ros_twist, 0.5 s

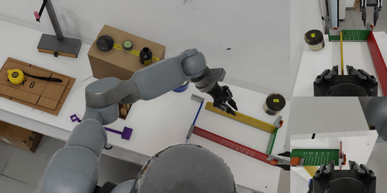R 418 -315 69, 5 71 -70, -100 6 -1, 40. L 553 -120 67, -4 -71 -70, -100 6 0, 24. Camera -80 18 1300, 42 15 -90, 34 -94 0

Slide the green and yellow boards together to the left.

right_twist: {linear: {x: 0.002, y: 0.016, z: -0.016}, angular: {x: 0.00, y: 0.00, z: 0.00}}
right_gripper: {position: 0.040}
left_twist: {linear: {x: -0.001, y: -0.014, z: -0.016}, angular: {x: 0.00, y: 0.00, z: 0.00}}
left_gripper: {position: 0.024}
